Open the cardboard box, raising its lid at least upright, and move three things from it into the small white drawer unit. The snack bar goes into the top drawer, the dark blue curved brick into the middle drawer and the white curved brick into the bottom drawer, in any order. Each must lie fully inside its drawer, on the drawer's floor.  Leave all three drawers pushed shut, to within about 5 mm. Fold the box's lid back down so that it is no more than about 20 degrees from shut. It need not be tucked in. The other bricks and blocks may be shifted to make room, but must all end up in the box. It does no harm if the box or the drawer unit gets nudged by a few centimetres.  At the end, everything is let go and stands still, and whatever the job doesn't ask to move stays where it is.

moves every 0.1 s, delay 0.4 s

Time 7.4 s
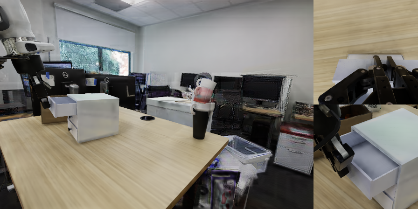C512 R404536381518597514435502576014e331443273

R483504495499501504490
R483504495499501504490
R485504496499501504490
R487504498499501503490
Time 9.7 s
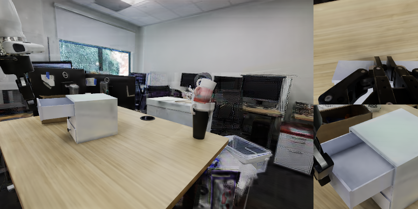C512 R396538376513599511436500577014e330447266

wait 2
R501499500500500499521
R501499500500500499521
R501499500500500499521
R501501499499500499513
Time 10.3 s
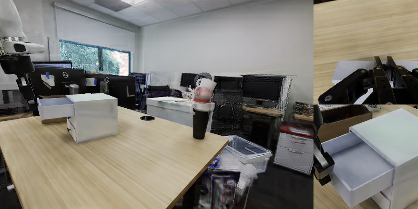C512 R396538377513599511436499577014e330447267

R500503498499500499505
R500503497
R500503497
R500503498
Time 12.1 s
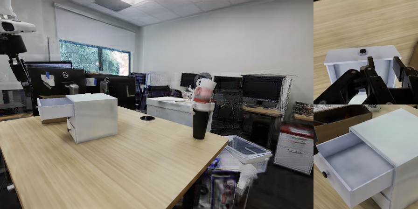C512 R388520383509597524440486579035e329452261

R480497553510502511506
R482498544507501510500
R482498545507501509500
R481498548508502510500
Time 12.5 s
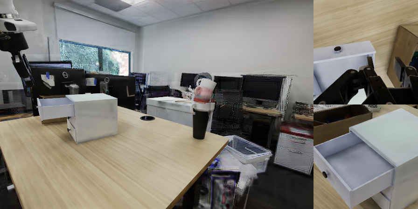C512 R384518392503595532442476578040e332449262

R480497554509502510500
R482498544507501509500
R482499546507501509507
R482500549508502509507
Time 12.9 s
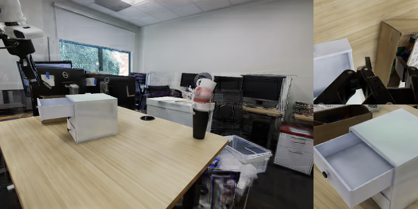C512 R381519403498592539446466577043e338443268

R481500551509502509505
R484501544507502508500
R487508536505501506500
R490512529503500505500
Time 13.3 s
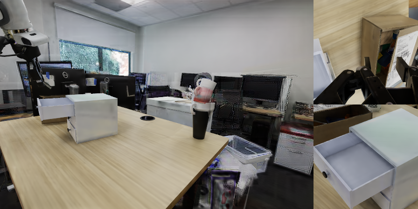C512 R377519416493588547450456575050e344438276

R492514524503499504500
R492513521503499503500
R494511518503499503500
R494508516502498502500
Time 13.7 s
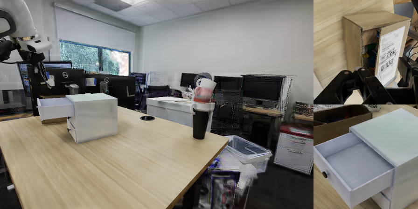C512 R374521425490585552454450573050e348435283

R495506514502498502500
R495504514502498502500
R496504513503499502500
R496504513503499502500
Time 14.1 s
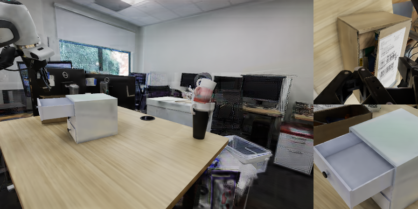C512 R372527429489584553456448573050e351433290

R496502511502498502500
R497500509502498502500
R497498508502498502500
R498497508502499502500
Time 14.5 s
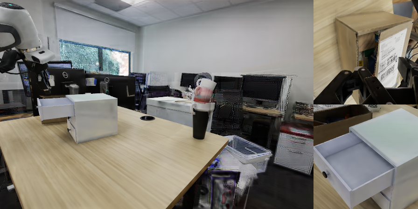C512 R372529431489584554456448573050e352432293

R498496507502499502500
R498496507502499502500
R499497506
R500499504
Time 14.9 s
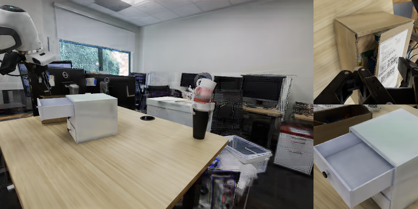C512 R372530432489584553456448573050e353432294

R500500503
hold
hold
hold
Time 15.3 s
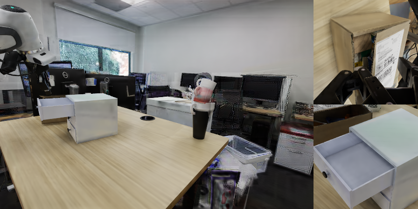C512 R371529433487583555456446572050e353432295

hold
hold
R498507503500499500500
R496515507
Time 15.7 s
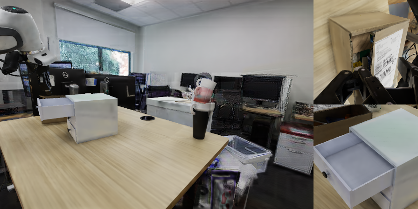C512 R371529434487583555456446571050e354431296

R494521510500498500500
R493524512
R493524514
R493522515
R495515512
R498509509
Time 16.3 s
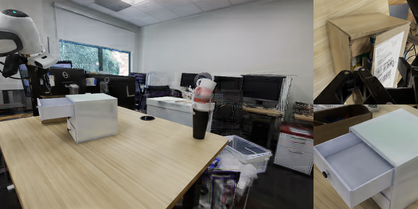C512 R369533435486582555455445570050e355431300

R496486512500500500493
R492465515500500500493
R487452520496501495485
R484447521492503490491
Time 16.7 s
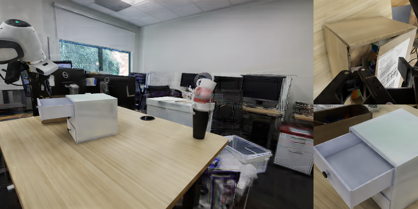C512 R367538438486583554455446571050e357431306

R482453522488505484487
R482462522485507480495
R483474526484508478495
R485481531484508477500
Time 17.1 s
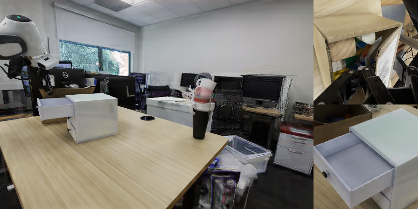C512 R365530445487583554453447570037e356431307

R492490527488507483500
R495499528490502484506
R497505528492496483507
R496511526494490481513
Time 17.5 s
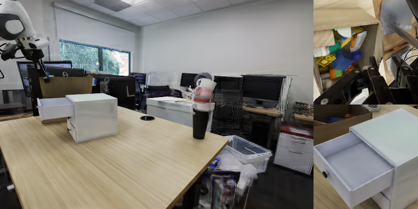C512 R356517452508590542445469577027e351431310

R493514524495486481508
R493516521497484480514
R494516519498484480508
R494517518499483480514
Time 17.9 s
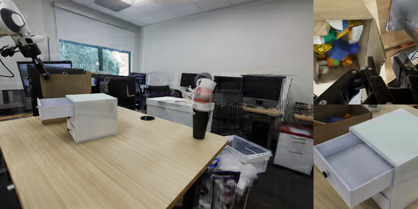C512 R352517460521591537437484576036e353432321

R493518518499483480507
R494519517500482481511
R495520516501481481505
R497519514501481481510
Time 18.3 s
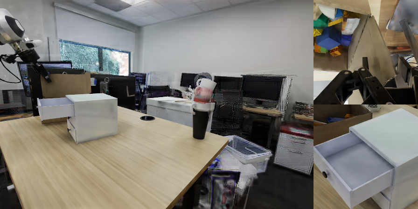C512 R349522465529587539423497564051e357434329

R498517513502480481505
R499516510502479481509
R500516508502479481505
R501519505502478481506
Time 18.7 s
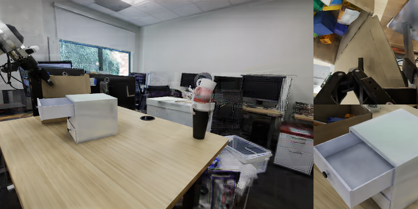C512 R347529470537582545413514546063e360436335

R502520503501478482500
R502515501501483487500
R503513500501487490500
R503509499502490492500
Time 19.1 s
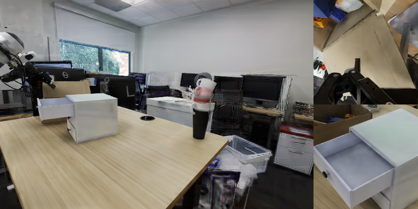C512 R346535474541573554409532526072e362438340

R502508499502491493500
R502507498502493494500
R501507498502494495500
R501507498502494495500
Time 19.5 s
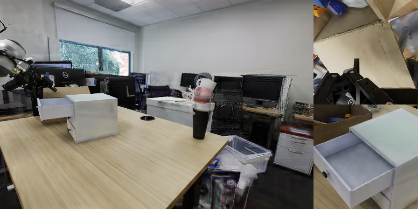C512 R346541474540570559409540513074e363439342

R501507498502494496500
R501505498503495497500
R501502498503497498500
R501499498503498499500
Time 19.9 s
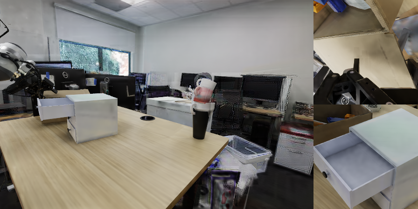C512 R346544475539568562411546506074e364440344

R501498497503499499500
R500497497503499499500
R501497497503499499500
R501497497
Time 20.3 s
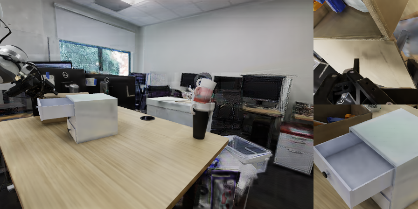C512 R347546475539567563412548503074e364441345

R502496497
R502496497
R501495498
R501496498
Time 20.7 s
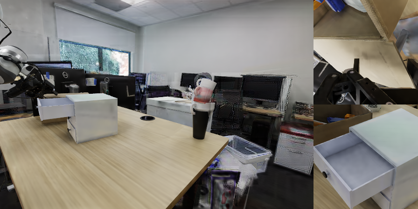C512 R346546475538566564412548503074e364441345

R500497499
hold
hold
hold
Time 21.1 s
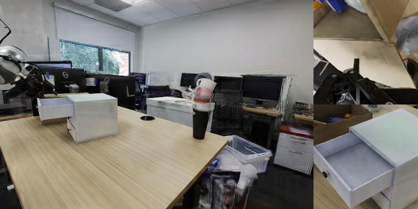C512 R346546474538566565412548503074e364440344

hold
hold
R491490488
R482478476
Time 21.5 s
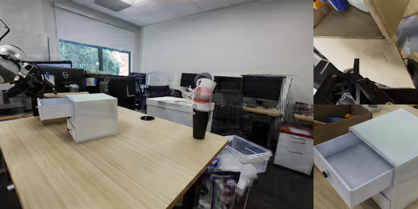C512 R347545474539565565413548504074e363439343

R487474470494497503500
R496473468488494505500
R512479474483490506500
R526487481480488507500
R532494487479487508500
R532499490478486509500
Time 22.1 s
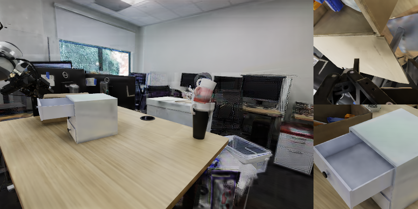C512 R342541470535568564411545501074e361438339

R529501491478485509500
R526501491478484510500
R526501491477483510500
R524499492477483510500
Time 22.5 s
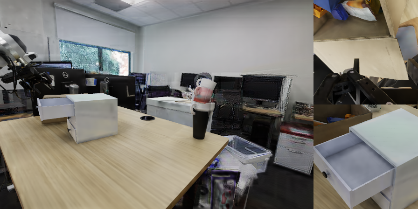C512 R348537464523582552408536485074e359434330

R514499497483487507500
R509500499484488508500
R506503500484488509500
R506504500483488510500
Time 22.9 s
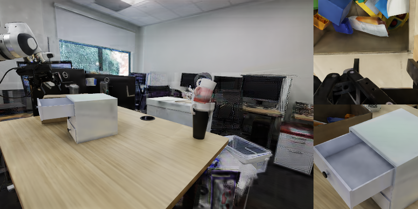C512 R357537461509593536408522468074e359434329

R504504504487491509500
R503503505489492509500
R501504504490492509500
R501503502489492509500
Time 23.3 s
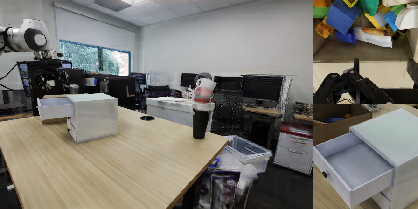C512 R363535458502598522411511456074e362434331

R502501502489492509500
R503501503489492509500
R501501503490493509500
R498501504493494508500
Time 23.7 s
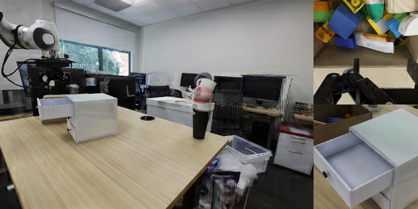C512 R366536458497599513413504452074e366436334

R496501504495495508500
R494501503496496507500
R493501502497496506500
R493501502497496506500
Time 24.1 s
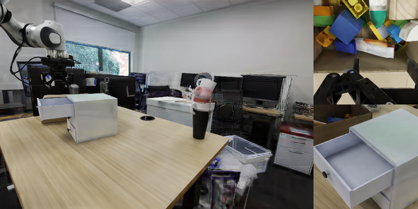C512 R369536458494600506414498449074e368437337

R493501502497496506500
R495501503497497505500
R496501503498498504500
R497501502
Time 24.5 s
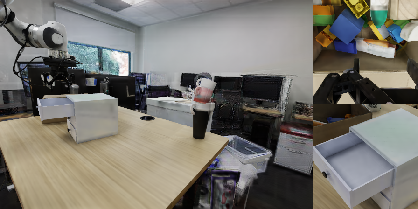C512 R369536458492600505415496447074e370438339

R498500501
hold
R499499499
R500499498
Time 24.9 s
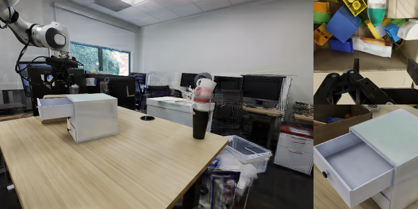C512 R368536459488599502417491445074e371439340

R500499498
R501499498
R501499498
R501499498
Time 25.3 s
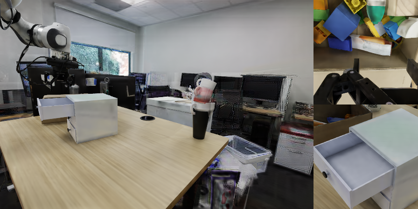C512 R367536459487599502417490445074e372440341

R501499498
R499514499
R496529500
R496531501
R494541505500501498500
R493543508
R494539509
R495537508
R498533507
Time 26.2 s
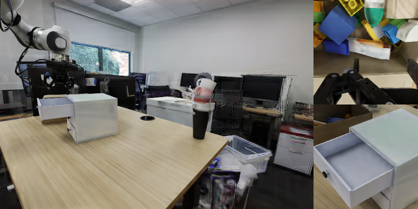C512 R366542458486599500417488445074e373440343

R500525507501501497500
R501523506501501497500
R502521506502501497500
R502521506502501497500
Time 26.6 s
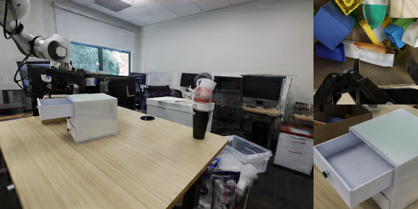C512 R364550458486599500417488445074e375443346

R501518506502501497500
R501517505502501497500
R501517505502501497500
R501518505502501496500
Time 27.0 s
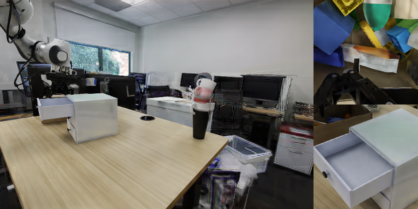C512 R364555458485599499417487445074e376444348

R501519505502501496500
R501518505502501496500
R501515505502501497500
R501512505502501497500
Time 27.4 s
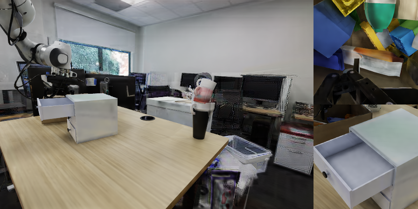C512 R364558458485599499417487445074e377445349

R501510504502501497500
R501509504502500497500
R501508504502500497500
R500508503501500497500
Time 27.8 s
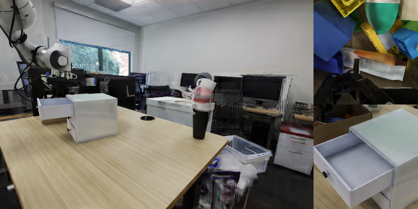C512 R364560459485599499417487446074e377446350

R500506502
R500503501
hold
hold
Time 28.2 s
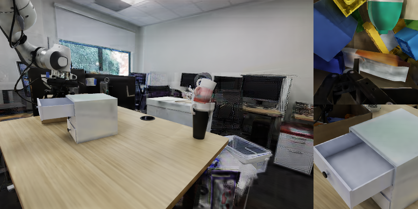C512 R364561459487599500417489445074e377446350

hold
hold
hold
hold
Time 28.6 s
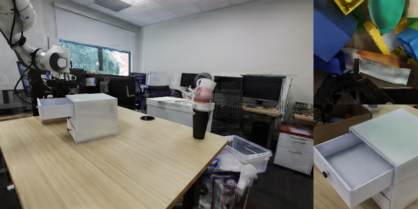C512 R364562460488599500417490446074e376446351

R501498500500500500460
R501497501500500500460
R501492501500500500460
R501489500500500501460
R501488499499500501460
R500488497497500502460
